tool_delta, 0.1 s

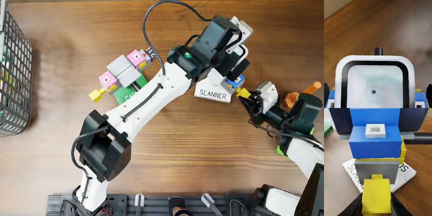R 250 806 294, -60 41 69, 76 0 65, 24. L 184 689 389, 57 66 50, 66 -1 -75, 102. Camera 906, -1 95 30, 100 1 0

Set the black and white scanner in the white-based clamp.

R498501499501499499496 L518499490501503501501
